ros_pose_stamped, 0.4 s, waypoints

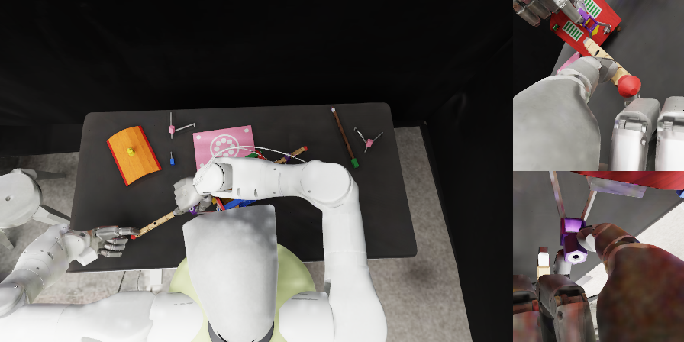R 321 165 113, -5 6 -100, -2 -100 -6, 16, tips -39 -80 197, -36 -102 195, -20 -74 103, 1 -77 96, 20 -84 87. L 257 337 83, -3 -100 -1, 0 1 -100, 13, tips -41 82 195, -40 103 195, -20 74 102, 0 76 96, 18 82 86. Camera 58 -20 1217, 33 -2 -94, -3 -100 1
right_pose: {position: {x: 0.3207, y: 0.1647, z: 0.1131}, orientation: {x: -0.999, y: 0.008, z: 0.024, w: 0.029}}
right_gripper: {position: 0.0164}
right_thumb: {thumb_x: -0.0388, thumb_y: -0.0805, thumb_z: 0.1966}
right_index: {index_x: -0.0360, index_y: -0.1025, index_z: 0.1954}
right_middle: {middle_x: -0.0198, middle_y: -0.0743, middle_z: 0.1027}
right_ring: {ring_x: 0.0009, ring_y: -0.0771, ring_z: 0.0963}
right_little: {little_x: 0.0202, little_y: -0.0841, little_z: 0.0868}
left_pose: {position: {x: 0.2572, y: 0.3375, z: 0.0831}, orientation: {x: -0.011, y: -0.709, z: 0.705, w: 0.010}}
left_gripper: {position: 0.0126}
left_thumb: {thumb_x: -0.0413, thumb_y: 0.0821, thumb_z: 0.1950}
left_index: {index_x: -0.0401, index_y: 0.1032, index_z: 0.1955}
left_middle: {middle_x: -0.0197, middle_y: 0.0738, middle_z: 0.1016}
left_ring: {ring_x: 0.0002, ring_y: 0.0757, ring_z: 0.0963}
left_little: {little_x: 0.0176, little_y: 0.0818, little_z: 0.0861}

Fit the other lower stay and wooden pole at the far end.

right_pose: {position: {x: 0.3214, y: 0.1631, z: 0.1147}, orientation: {x: -0.999, y: 0.012, z: 0.025, w: 0.038}}
right_gripper: {position: 0.0000}
right_thumb: {thumb_x: -0.0388, thumb_y: -0.0803, thumb_z: 0.1967}
right_index: {index_x: -0.0360, index_y: -0.1027, index_z: 0.1955}
right_middle: {middle_x: -0.0197, middle_y: -0.0741, middle_z: 0.1028}
left_pose: {position: {x: 0.2494, y: 0.3298, z: 0.0878}, orientation: {x: -0.007, y: -0.712, z: 0.702, w: 0.013}}
left_gripper: {position: 0.0000}
left_thumb: {thumb_x: -0.0414, thumb_y: 0.0819, thumb_z: 0.1952}
left_index: {index_x: -0.0401, index_y: 0.1031, index_z: 0.1954}
left_middle: {middle_x: -0.0196, middle_y: 0.0737, middle_z: 0.1016}
